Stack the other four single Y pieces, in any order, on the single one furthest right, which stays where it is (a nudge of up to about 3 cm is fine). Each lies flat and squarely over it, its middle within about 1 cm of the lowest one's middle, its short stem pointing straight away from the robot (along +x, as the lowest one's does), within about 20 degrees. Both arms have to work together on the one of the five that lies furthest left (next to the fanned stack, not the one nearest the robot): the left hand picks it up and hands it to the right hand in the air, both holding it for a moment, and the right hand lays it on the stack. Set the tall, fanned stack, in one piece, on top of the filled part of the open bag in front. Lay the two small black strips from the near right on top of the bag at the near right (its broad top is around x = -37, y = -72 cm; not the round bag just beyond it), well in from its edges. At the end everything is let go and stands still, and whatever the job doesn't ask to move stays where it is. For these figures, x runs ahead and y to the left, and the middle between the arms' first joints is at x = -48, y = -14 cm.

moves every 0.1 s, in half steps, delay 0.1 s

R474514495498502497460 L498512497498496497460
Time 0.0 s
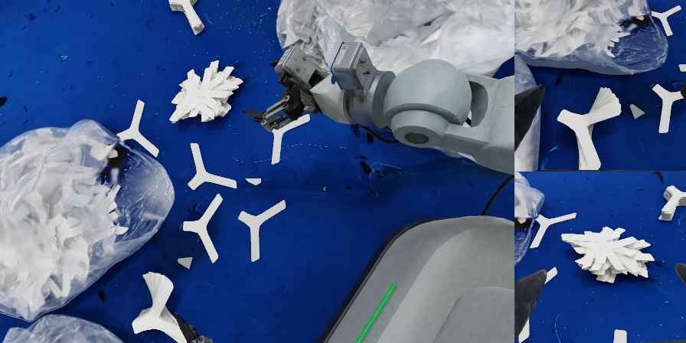C577 R496640320428560535544499590102e632580260 L459635217445558560572496570102e556560109

R447526492495506494460 L494526495496494491460
R430530487492506493460 L493532498496494488466e477518502
R451520491495504496463e452528519 L492520499498496494485e472512493
R451522494496504495475e452522526 L496522498496496495495
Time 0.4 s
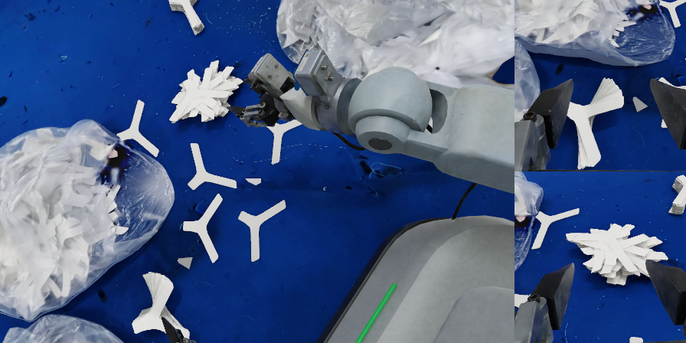C577 R487645318432564535547501588055e622586260 L458639216446563556568494573060e555563110

R444530492497504492487 L496530495494494492500
R429530485494504492500 L493532498494492489500
R451524491495502494500 L493520498497494492500e476512498
R451522494496504495500e451512534 L493520498498494494500e470510493
